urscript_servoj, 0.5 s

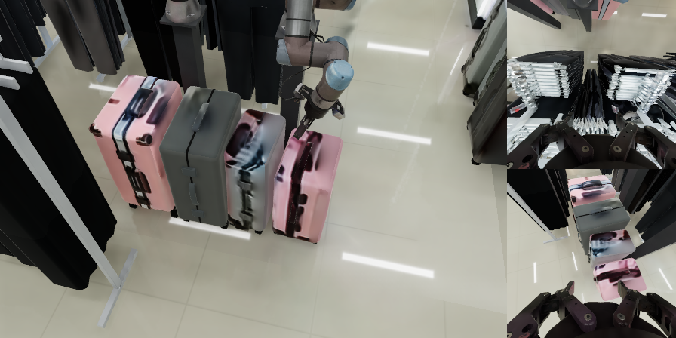R joints -84 -59 113 -136 -107 -66, -508 -355 908, 9 30 -95, 96 -29 0, 88. L joints 73 -126 111 -102 -81 -16, 376 319 1382, 48 2 -87, -3 100 1, 88. Camera -1523 -431 1997, 59 15 -80, 23 -97 -1
servoj([-1.4706, -1.0367, 1.9755, -2.3789, -1.8709, -1.1468]) # right
rq_move(0) # right
servoj([1.2750, -2.2000, 1.9342, -1.7798, -1.4055, -0.2766]) # left
rq_move(0) # left

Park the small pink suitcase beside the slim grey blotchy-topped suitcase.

halt
